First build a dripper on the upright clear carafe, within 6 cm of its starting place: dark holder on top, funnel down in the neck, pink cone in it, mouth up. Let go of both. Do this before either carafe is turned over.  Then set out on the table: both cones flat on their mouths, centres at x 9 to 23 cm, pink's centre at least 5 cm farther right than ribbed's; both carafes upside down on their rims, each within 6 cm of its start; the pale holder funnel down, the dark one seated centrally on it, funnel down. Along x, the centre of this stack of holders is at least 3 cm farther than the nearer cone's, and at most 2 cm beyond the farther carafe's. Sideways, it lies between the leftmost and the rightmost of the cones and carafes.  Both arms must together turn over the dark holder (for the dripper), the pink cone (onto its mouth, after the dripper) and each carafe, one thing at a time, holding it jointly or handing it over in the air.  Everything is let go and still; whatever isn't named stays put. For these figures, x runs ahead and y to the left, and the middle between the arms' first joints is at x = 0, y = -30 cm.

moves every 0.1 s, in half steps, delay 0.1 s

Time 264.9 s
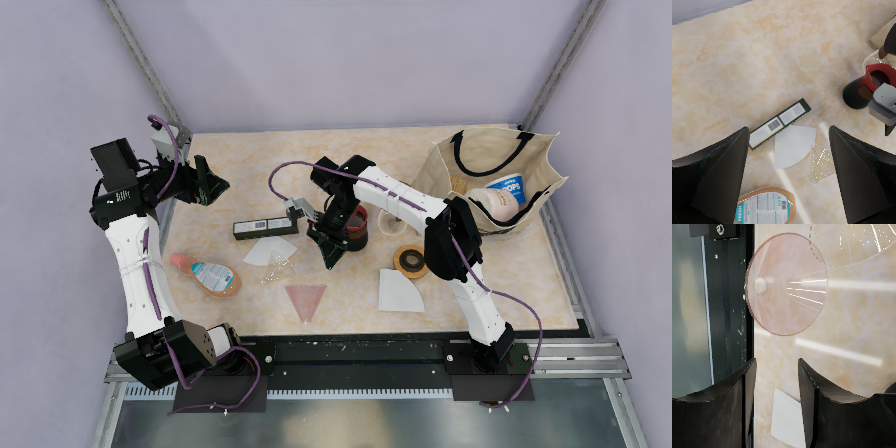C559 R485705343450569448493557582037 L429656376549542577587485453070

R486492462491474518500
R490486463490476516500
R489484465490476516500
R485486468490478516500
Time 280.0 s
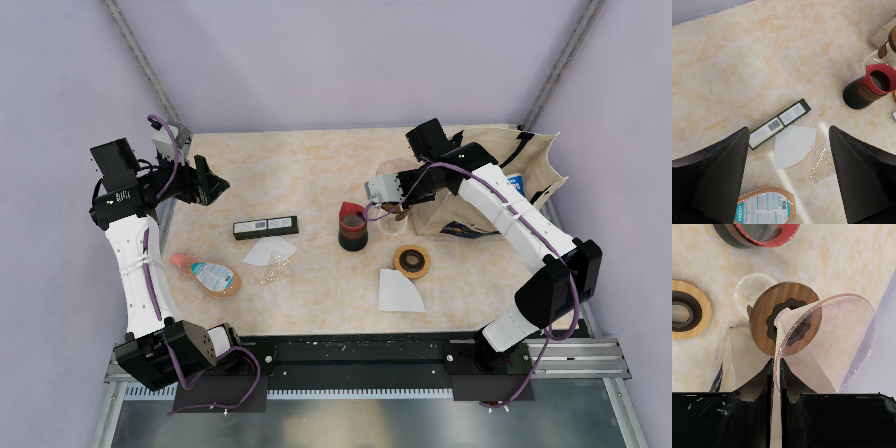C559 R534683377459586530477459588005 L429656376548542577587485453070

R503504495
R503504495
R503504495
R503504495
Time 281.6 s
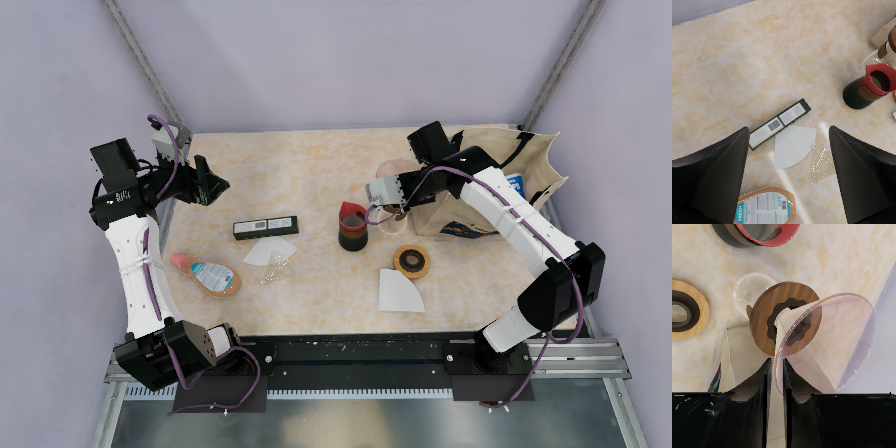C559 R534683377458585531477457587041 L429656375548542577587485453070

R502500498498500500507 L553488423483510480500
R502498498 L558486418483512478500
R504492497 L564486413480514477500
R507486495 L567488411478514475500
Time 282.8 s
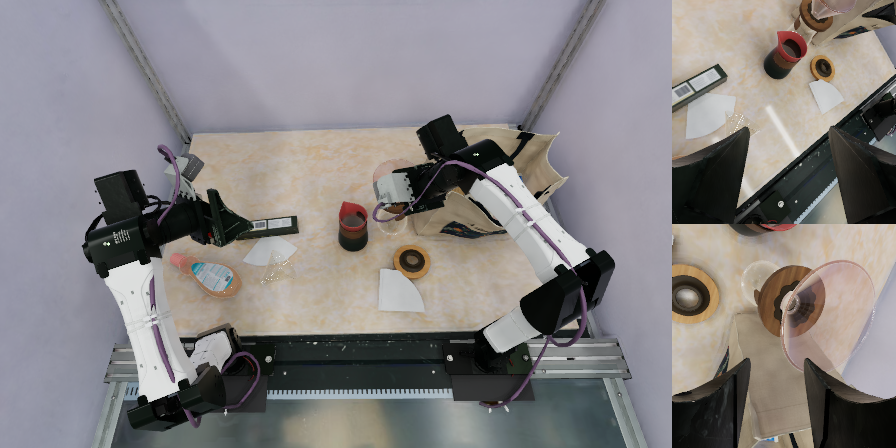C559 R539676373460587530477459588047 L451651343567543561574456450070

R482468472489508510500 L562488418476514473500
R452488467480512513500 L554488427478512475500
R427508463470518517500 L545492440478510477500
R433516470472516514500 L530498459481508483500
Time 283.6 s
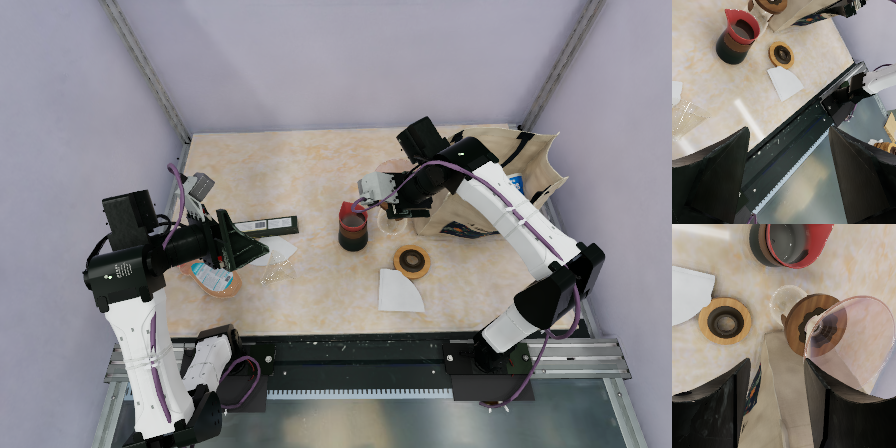C559 R529678365459589519488473596047 L459648331574540555567446449070

R406532480469524521500 L510506488489506492500
R404530480469524521500 L507506493491504493500
R397534477467524521494 L505506495493502495500
R395534476467524521494 L504506499495502497500
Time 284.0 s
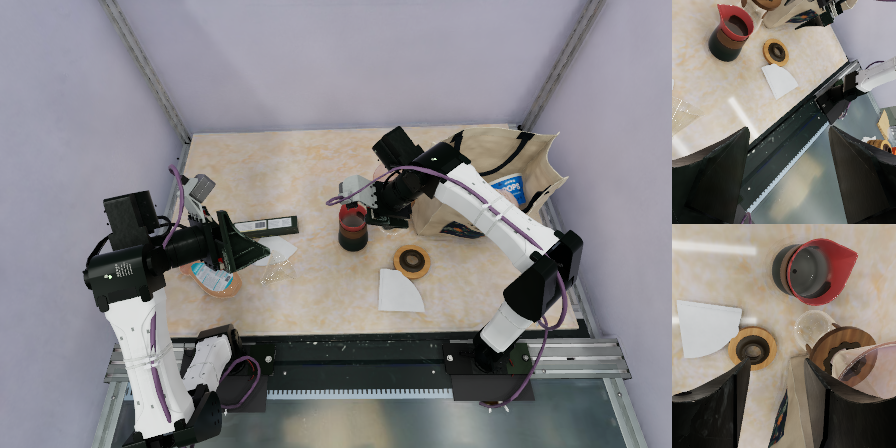C559 R517685360456590509499489599047 L460648329576539552565443450070

R395528478469524521495 L502504500
R393528476469526523495
R393530476467526523500
R393528478469524523500
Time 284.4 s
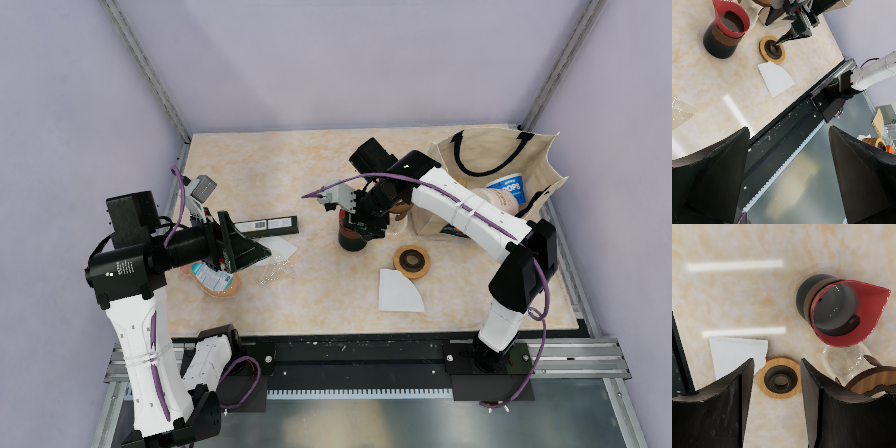C559 R507691356453588502508502600040 L461648329576540551564441450070

R393530474467524521500
R393534472465524522500
R393532472465522522500
R391530472465524522500
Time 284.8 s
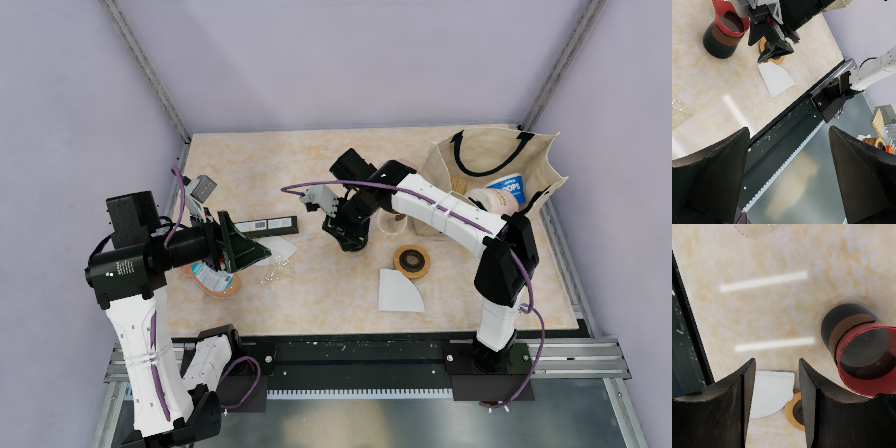C559 R494698352447585494519519596038 L461648329576540551564441450070

R390532470465524522500
R394530472467522521500
R394528472467520521500
R401526473469520521500
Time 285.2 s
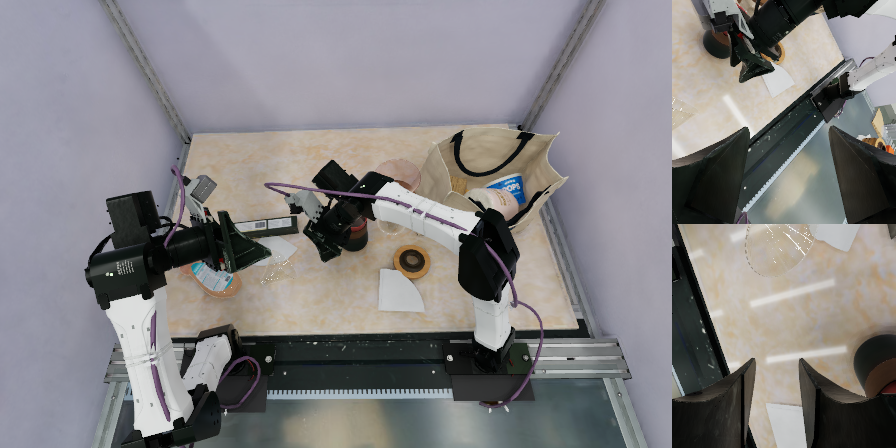C559 R482704348442581488528533590038 L461648329576540551564441450070

R416522479472516518500
R422516482478514517500
R431512486482510517500
R437510487486508514500
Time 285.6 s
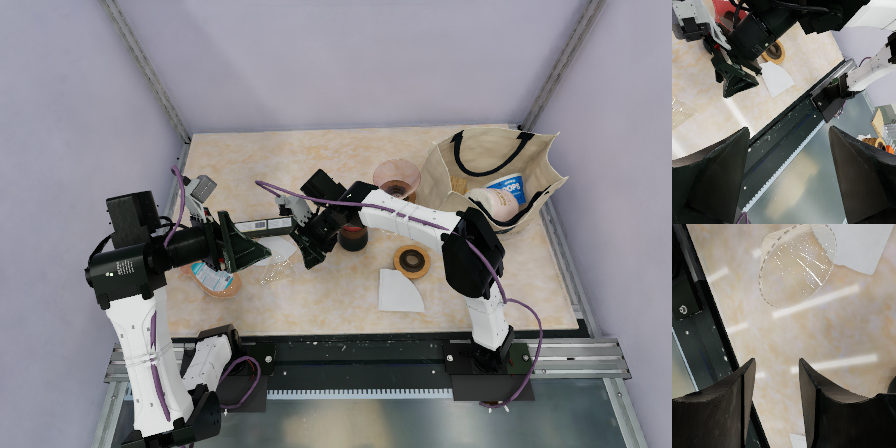C559 R474707346438577486533542585038 L461648329576540551564441450070

R444510490492506511500
R448506494496504511500
R451502497498502510500
R454498503500502512500
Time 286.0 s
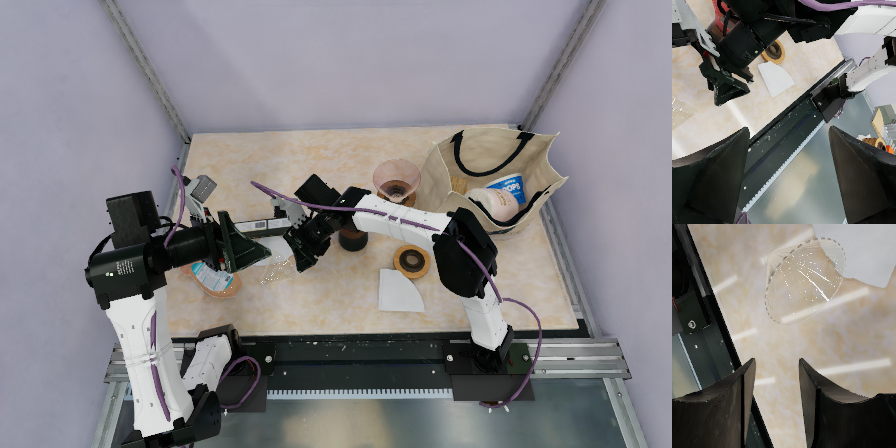C559 R469709344436575485534546582038 L461648329576540551564441450070

R455498507502502512500
R455492509504502512500
R455490509506500511500
R455490509506500511500
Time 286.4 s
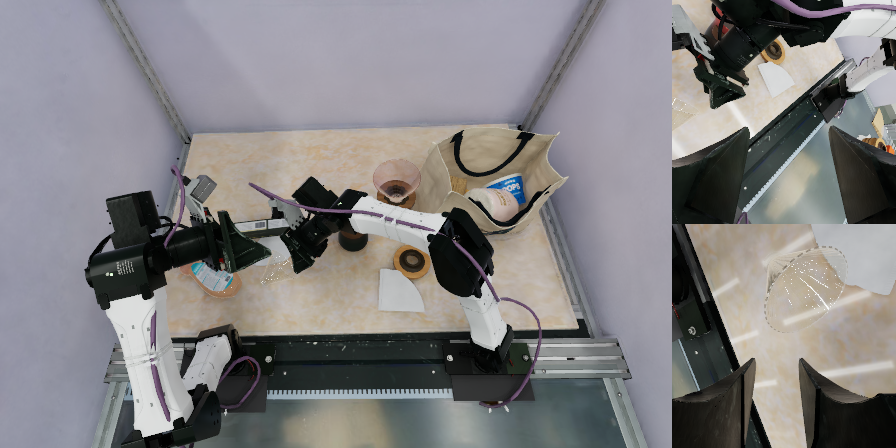C559 R467711345435574485534547581038 L461648329576539551564441450070

R461490508505500509500
R465490507503502510500
R469490507503502508500
R469490507503502508500
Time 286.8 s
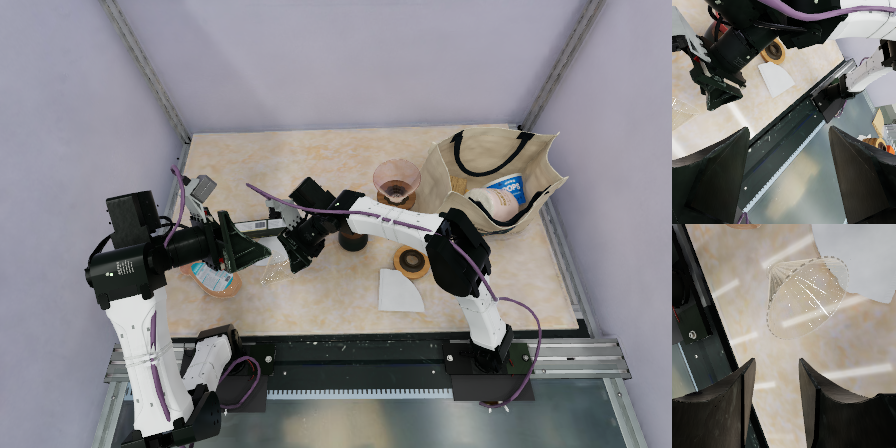C559 R466711345434574486534546582038 L461648329576539551564441450070

R471490507503500508500
R470490505503500508500
R474492504503500508500
R484494502
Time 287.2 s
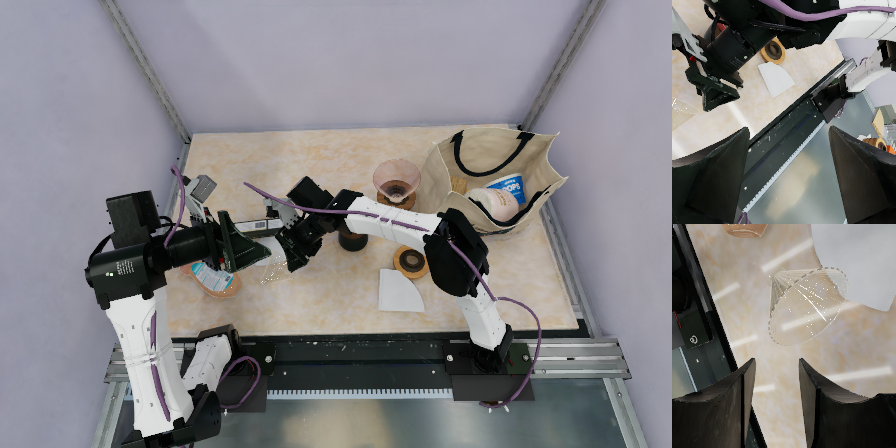C559 R463710345433573486533546582038 L461648329576539551564441450070

R492496501
R496498503
hold
hold
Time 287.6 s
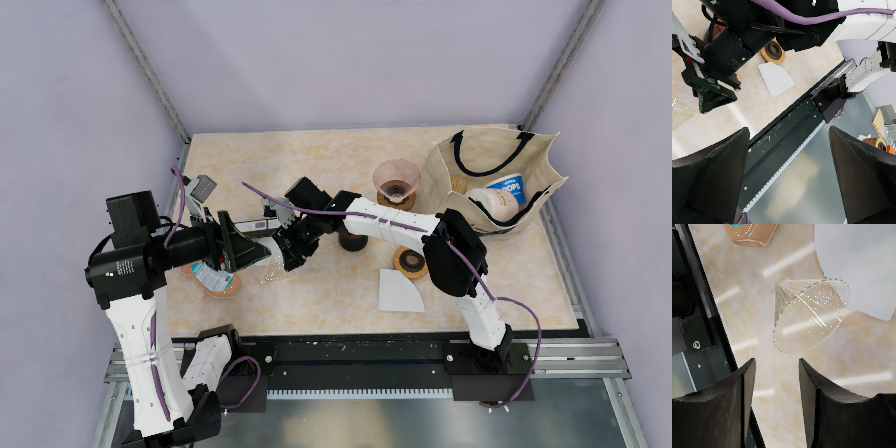C559 R462710345431572487533546582038 L461648329576539551564441450070

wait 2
R498504498
R491510497
R481516495
R472522492
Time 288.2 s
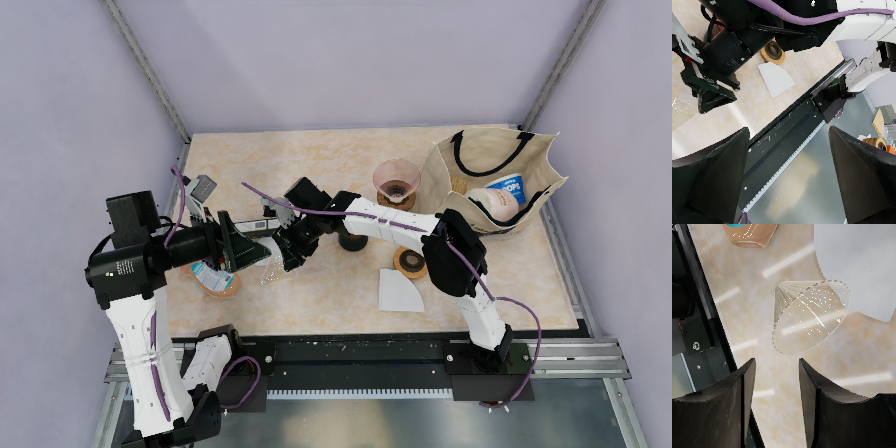C559 R461710346431572487533546582038 L461648329576539551564441450070

R468526491
R468526491
R471522494
R473520498
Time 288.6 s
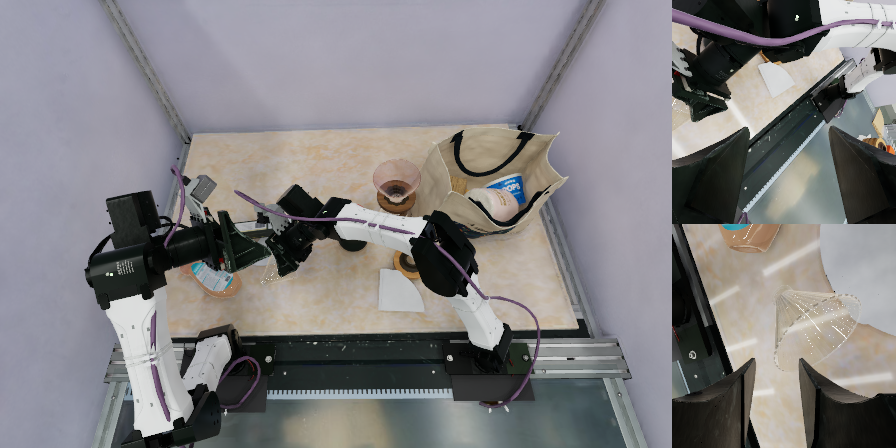C559 R456716344432572486533546582038 L461648329576539551564441450070

R478512499
R484508500
R490502500
R494498501
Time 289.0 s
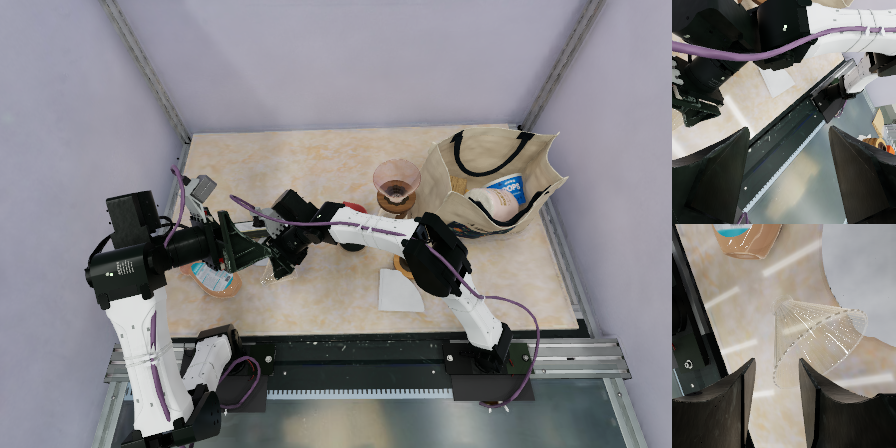C559 R454718344432572487533546582038 L461648329576539551564441450070

R496498501500500500491
R496498501500500500491
R498500498500500500494
R502502498
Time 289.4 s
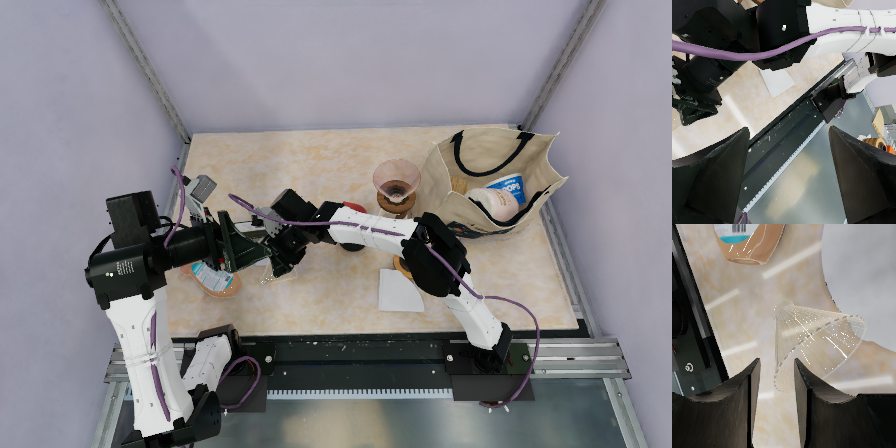C559 R453717344431571487533546583029 L461648329576539551564441450070

R504504497
R504504497
R504504497500500498493
R504504497500500498493
R504504497500500498495
R504504497
